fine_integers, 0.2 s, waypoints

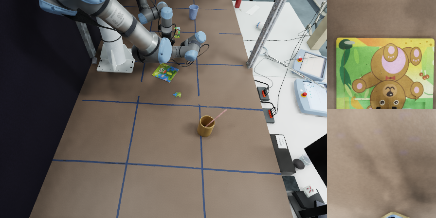R 432 93 19, -53 40 -75, -60 -80 0, 0. L 359 107 25, 0 -1 -100, 96 28 0, 19. Camera 408 -1134 1004, -3 57 -82, 100 5 0
43193,9274,1926,-26012,8704,9798,15,35904,10708,2549,18826,25078,-45,1892

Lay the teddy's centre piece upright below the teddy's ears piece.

43188,8901,1528,-26039,8806,9801,40,35709,10583,2340,18970,24983,-29,1939
